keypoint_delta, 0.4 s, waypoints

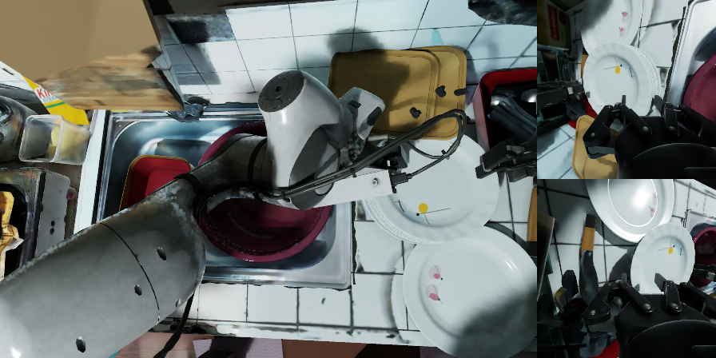R 324 720 172, -35 93 -13, -94 -34 5, 66. L 116 728 180, 48 87 -13, -88 48 -5, 67. Camera 916, -14 96 24, 99 14 0

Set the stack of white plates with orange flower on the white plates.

R495538500497498492497496493 L505532493508498503499500502
